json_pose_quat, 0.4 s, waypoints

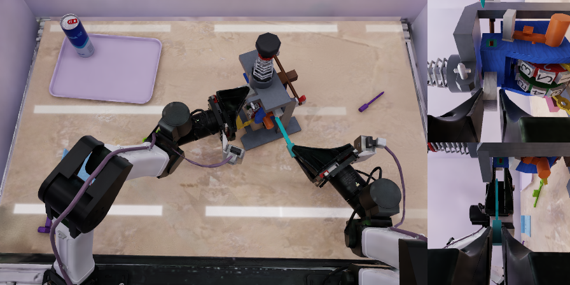R 283 -176 159, 80 60 1, 1 0 -100, 11. L 419 -59 156, 38 -93 -1, -2 1 -100, 16. Camera 1 -10 907, 37 3 -93, 2 -100 -2
{"right": {"position": [0.283, -0.176, 0.159], "rotation": [0.635, -0.630, 0.314, -0.318], "gripper": 0.011}, "left": {"position": [0.419, -0.059, 0.156], "rotation": [0.129, -0.142, 0.697, -0.691], "gripper": 0.016}}

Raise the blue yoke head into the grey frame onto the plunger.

{"right": {"gripper": 0.000}, "left": {"position": [0.419, -0.059, 0.158], "rotation": [0.131, -0.140, 0.695, -0.693], "gripper": 0.000}}
